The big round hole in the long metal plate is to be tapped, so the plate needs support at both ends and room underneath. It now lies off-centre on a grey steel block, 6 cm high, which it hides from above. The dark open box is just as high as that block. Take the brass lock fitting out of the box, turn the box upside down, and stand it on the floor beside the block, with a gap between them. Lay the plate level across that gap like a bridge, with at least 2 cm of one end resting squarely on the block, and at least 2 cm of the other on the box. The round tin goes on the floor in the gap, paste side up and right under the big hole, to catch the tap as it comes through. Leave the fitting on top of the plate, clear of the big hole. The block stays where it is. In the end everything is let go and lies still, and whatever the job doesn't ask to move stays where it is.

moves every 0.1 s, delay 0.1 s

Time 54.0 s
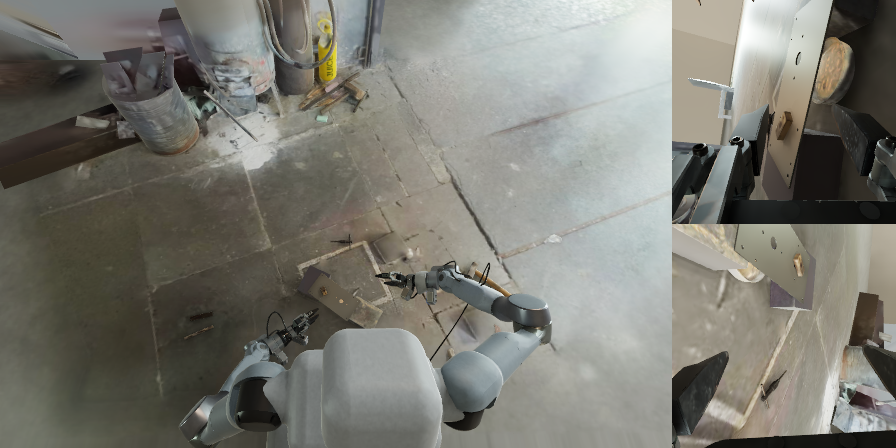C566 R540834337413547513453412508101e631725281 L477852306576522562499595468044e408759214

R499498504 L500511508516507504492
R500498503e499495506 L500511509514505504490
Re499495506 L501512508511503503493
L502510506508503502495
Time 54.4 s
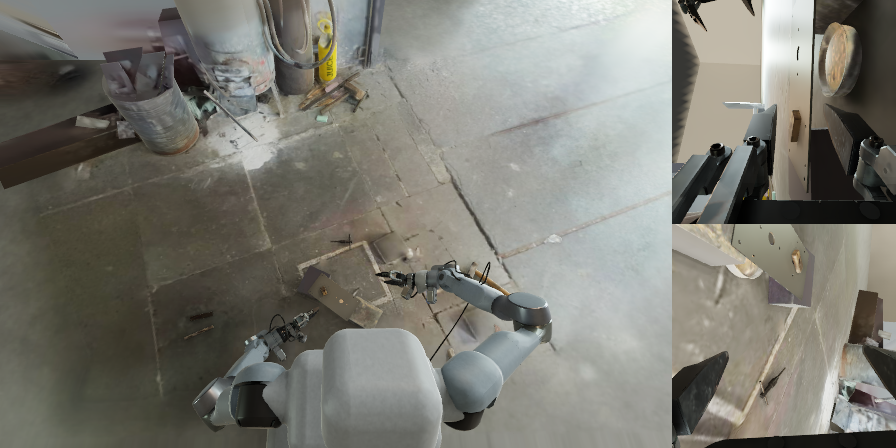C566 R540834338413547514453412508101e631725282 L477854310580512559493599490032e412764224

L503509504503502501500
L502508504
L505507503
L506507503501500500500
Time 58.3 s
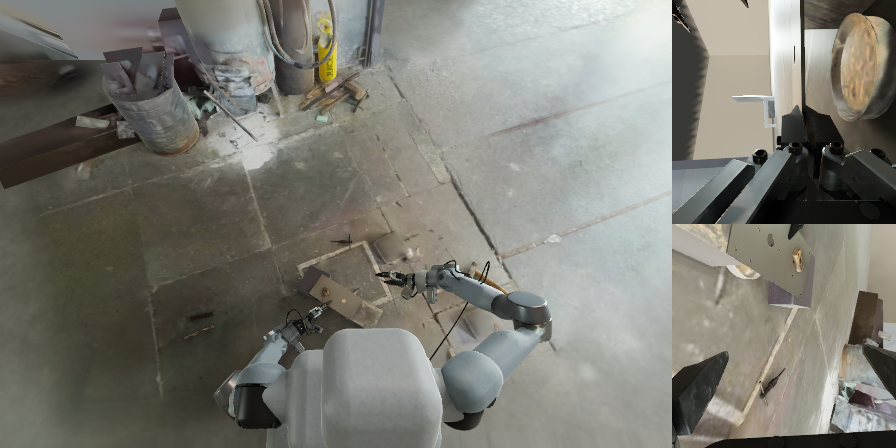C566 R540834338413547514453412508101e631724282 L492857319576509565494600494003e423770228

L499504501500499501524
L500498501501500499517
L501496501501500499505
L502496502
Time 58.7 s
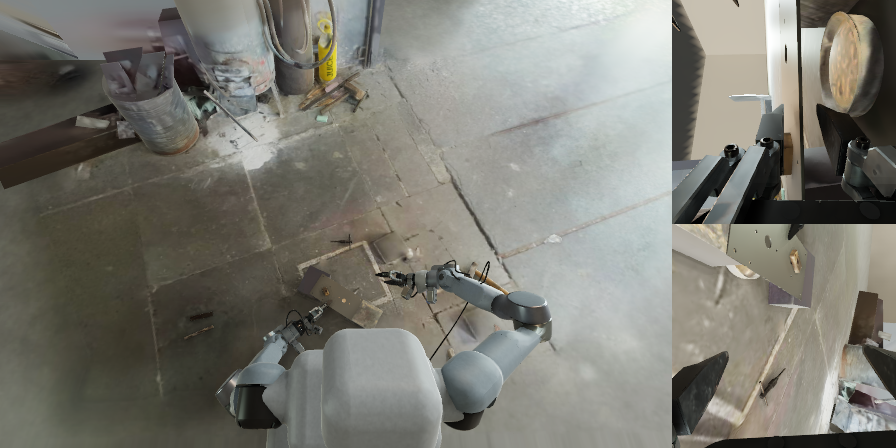C566 R540834338413547514453412508101e631724282 L491859318575511565492599493025e424771229

L502496503
L500497502
L500498501
hold
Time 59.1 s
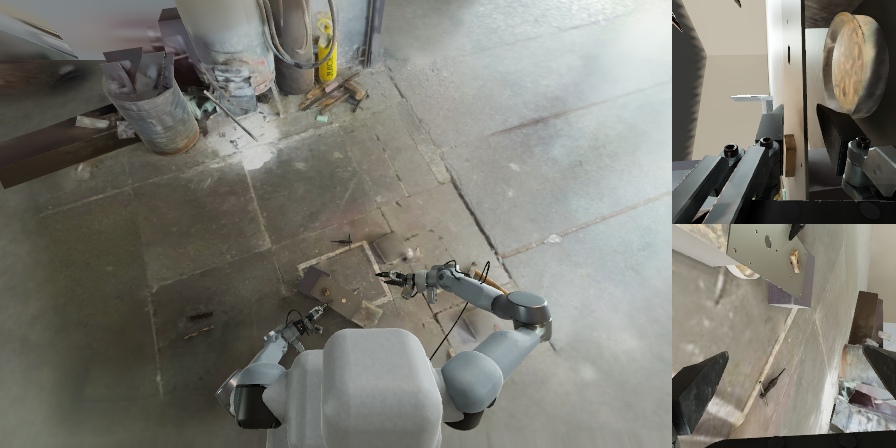C566 R540834338413547514453412508101e631724282 L491859319575510565492599493025e424771229

hold
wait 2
L496499497
L491499493
L482500484
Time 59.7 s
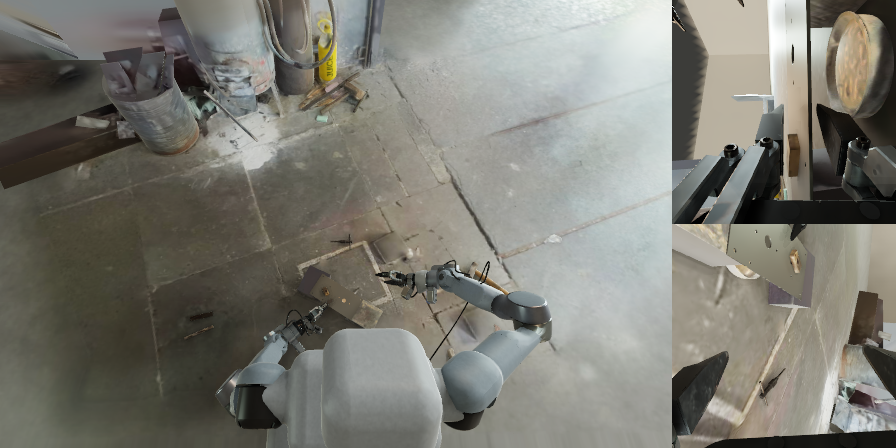C566 R540834338413547514453412508101e631724282 L491858318575509565493600494025e422770228

L476502478
L478493481
L481483486
L486471492500500500523
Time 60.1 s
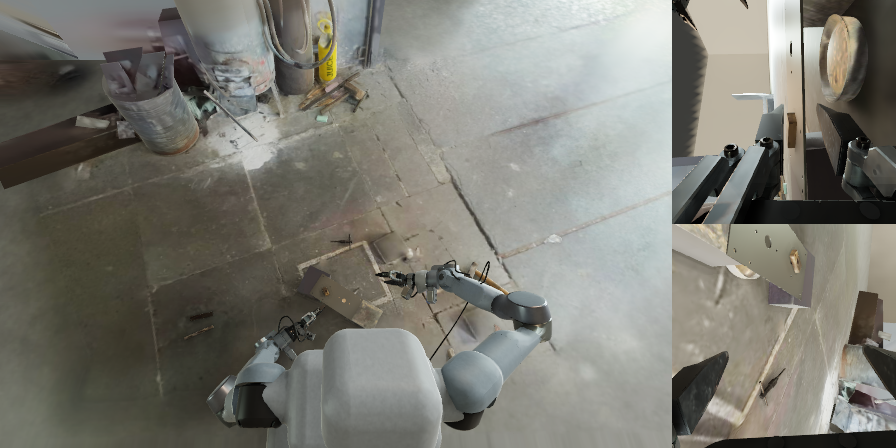C566 R540834338413547514453412508101e631724282 L481855312575510565492599493025e416766223

L490466495500500500523
L493463497500501499540
L493464497500501499532
L493466497500501500540
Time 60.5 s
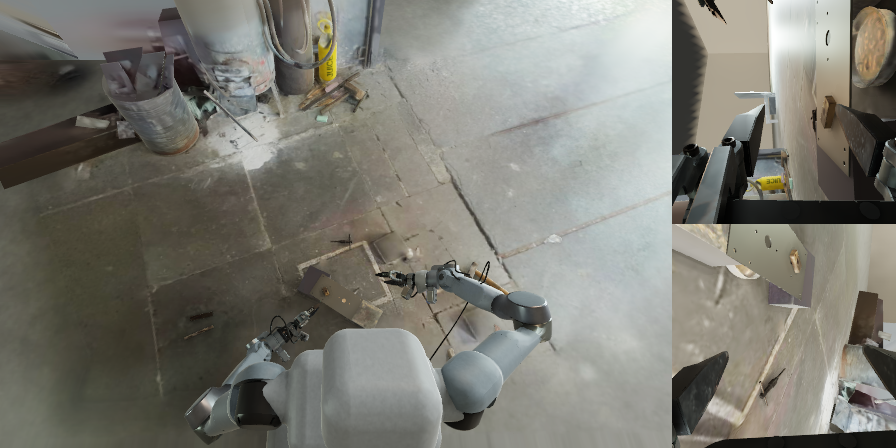C566 R540834338413547514453412508101e631724282 L477841311575510565492599493068e406758215

L493467495500501500533
L497479497500500500522
L500493498500500500509
L501499498
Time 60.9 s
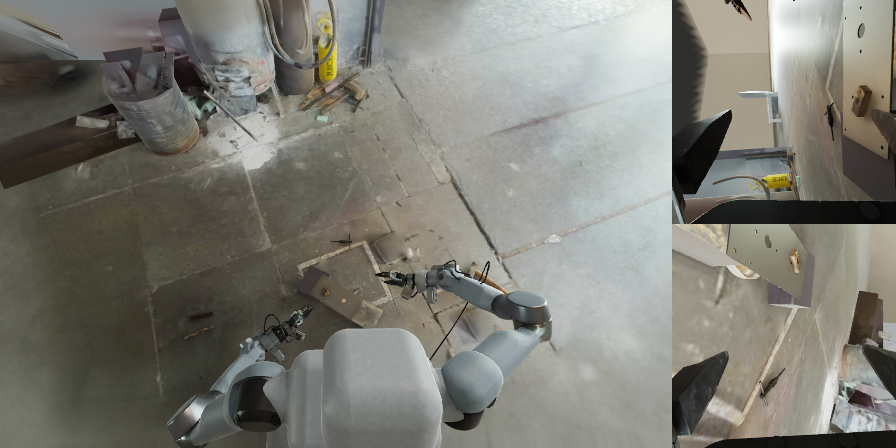C566 R540834338413547514453412508101e631724282 L475833310575510565492599493101e400752211

hold
L500501498
hold
hold
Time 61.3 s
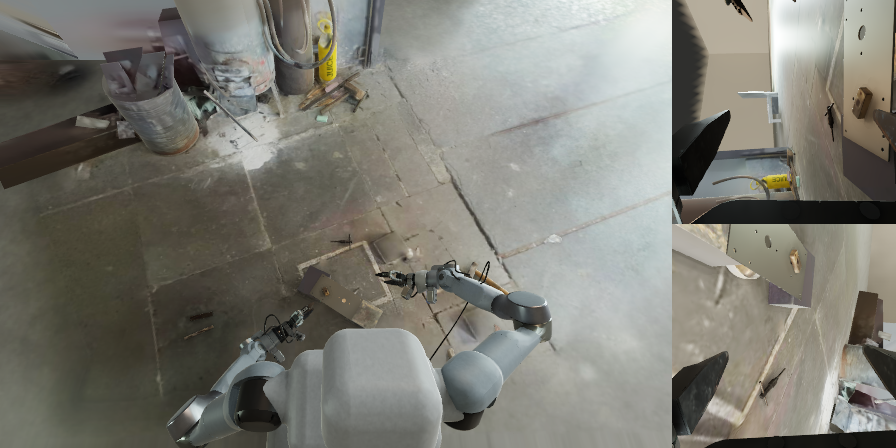C566 R540834338413547514453412508101e631724282 L475833310575510565492599493101e400752211

hold
hold
hold
hold
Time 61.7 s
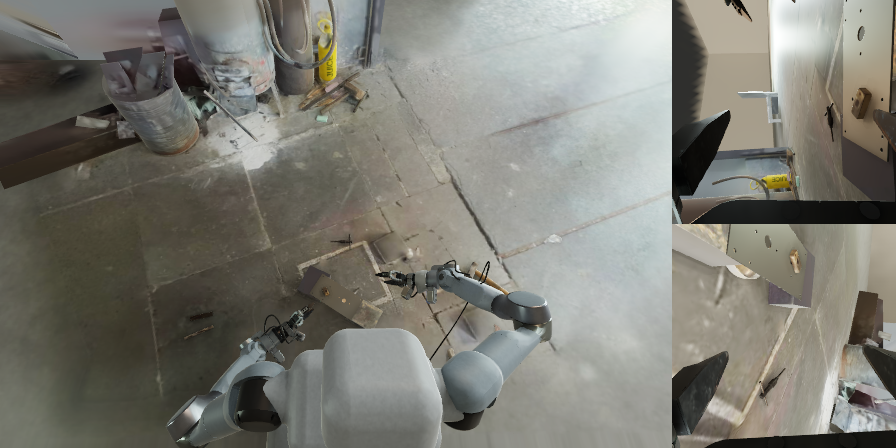C566 R540834338413547514453412508101e631724282 L475833310575510565492599493101e400752211

hold
hold
hold
hold
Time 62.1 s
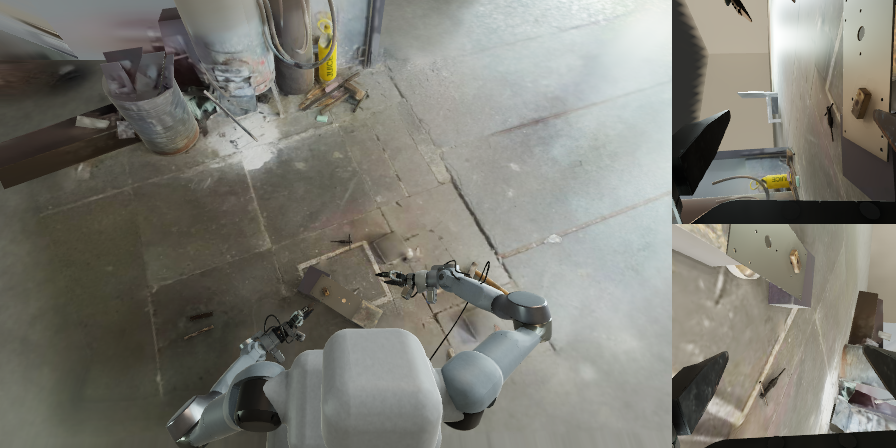C566 R540834338413547514453412508101e631724282 L475833310575510565492599493101e400752211

done
